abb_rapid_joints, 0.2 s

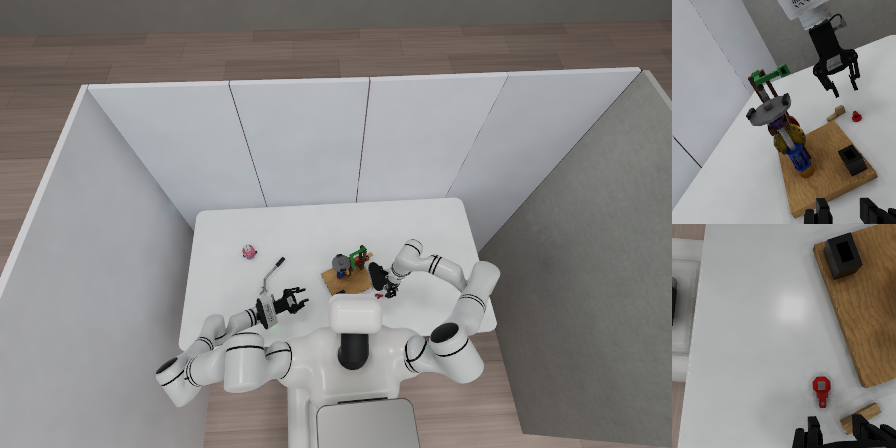R joints 45 86 -134 -88 -113 -76 134, 291 -178 68, -2 8 -100, 99 16 -1, 33. L joints 2 -82 -46 -77 -154 41 -19, 268 135 108, 46 -78 -43, -85 -26 -46, 32. Camera -120 43 1356, 48 -3 -88, -4 -100 1
T_ROB_R: MoveAbsJ [44.8,86.3,-134.0,-87.6,-113.5,-76.0,134.1], vmax, fine, tool0;
T_ROB_R: g_MoveTo 32.9;
T_ROB_L: MoveAbsJ [2.4,-82.4,-45.9,-77.2,-153.9,40.7,-19.3], vmax, fine, tool0;
T_ROB_L: g_MoveTo 31.9;

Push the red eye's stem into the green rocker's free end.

T_ROB_R: MoveAbsJ [44.7,86.6,-134.0,-87.5,-113.3,-75.9,134.0], vmax, fine, tool0;
T_ROB_R: g_MoveTo 33.4;
T_ROB_L: g_MoveTo 31.5;
